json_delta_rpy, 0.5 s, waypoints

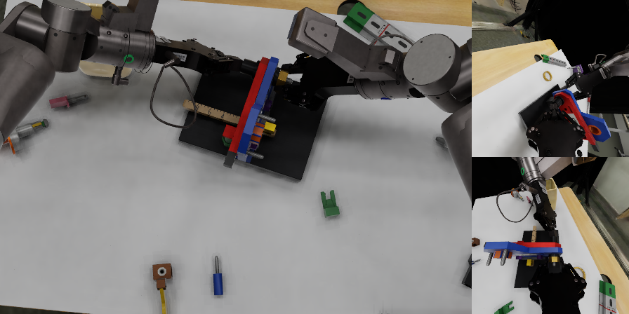R 477 -46 82, 12 69 -71, 97 -22 -5, 26. L 495 29 79, 10 -86 -50, -53 -47 71, 0. Camera 149 -7 1087, 20 2 -98, 10 -99 0

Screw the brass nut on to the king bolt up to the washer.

{"right": {"position": {"x": 1.8, "y": 0.4, "z": 1.9}, "rotation": {"roll": 4.1, "pitch": 17.2, "yaw": 0.4}, "grip": 0.29}, "left": {"position": {"x": -0.2, "y": 0.1, "z": -0.1}, "rotation": {"roll": -0.3, "pitch": 0.0, "yaw": -0.4}, "grip": 0.01}}
